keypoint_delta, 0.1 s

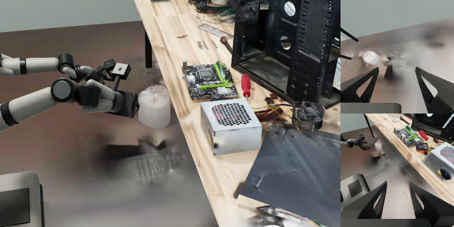R -121 930 1364, 35 62 71, 92 -7 -40, 53. L -236 1273 2004, 72 64 28, 18 22 -96, 89. Base. Camera 1067, 0 57 82, 100 0 0

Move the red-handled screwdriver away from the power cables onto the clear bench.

R500500500496500502504500498 L500500500500500500500499500 B510498506
